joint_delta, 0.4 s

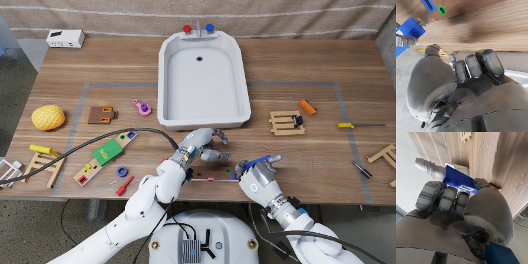R joints -88 -63 -17 -134 -105 -12 8, 422 -152 83, 76 -25 -60, -57 -69 -44, 13, tips -43 -153 229, -47 -179 233, -20 -142 134, 1 -143 131, 21 -149 123. L joints 45 34 46 -123 19 42 -9, 483 -75 90, -4 -63 -78, 98 14 -16, 34, tips -67 144 220, -66 187 220, -32 149 122, -11 151 120, 9 156 112. Camera 158 9 845, 46 1 -89, -1 -100 -1

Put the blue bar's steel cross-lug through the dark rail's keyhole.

R545421496499446584465487t500500500i500500500 L500500500500500500500502t500501500i500500500
